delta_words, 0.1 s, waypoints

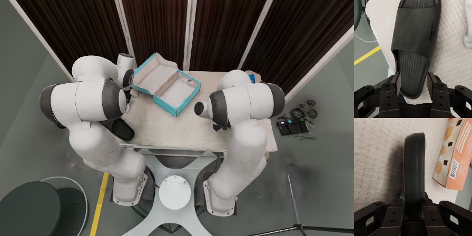R 343 1049 574, 66 71 25, 66 -71 25, 12. L -306 958 562, -23 88 -40, 45 47 76, 36. Camera 1106, 2 88 47, 100 -2 0

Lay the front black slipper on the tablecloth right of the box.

R left 4 down 2 tipaway 0 open 21 L right 1 up 1 near 1 tipaway 0 open 1
